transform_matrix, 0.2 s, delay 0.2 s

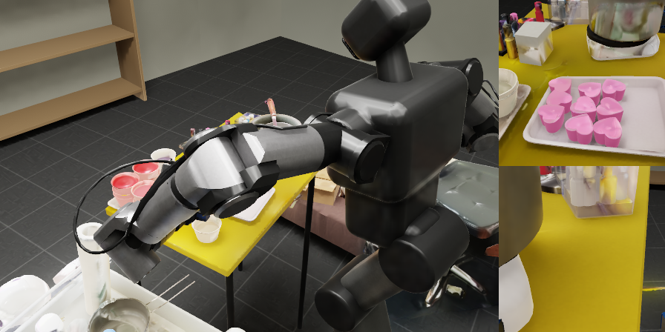R 359 -173 21, 94 19 -30, 20 -98 0, 88. L 290 372 163, 46 -86 -24, -88 -47 0, 99. Camera -439 876 843, 59 -58 -56, -70 -72 0
right matrix: 0.291 0.198 0.936 0.359 0.061 -0.980 0.188 -0.173 0.955 0.002 -0.297 0.021; gripper: 0.088
left matrix: 0.113 -0.883 0.456 0.290 -0.215 -0.470 -0.856 0.372 0.970 -0.001 -0.243 0.163; gripper: 0.099

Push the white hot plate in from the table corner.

right matrix: 0.278 0.206 0.938 0.365 0.053 -0.979 0.199 -0.159 0.959 -0.006 -0.283 0.030; gripper: 0.090
left matrix: 0.114 -0.883 0.455 0.290 -0.214 -0.469 -0.857 0.372 0.970 0.000 -0.242 0.163
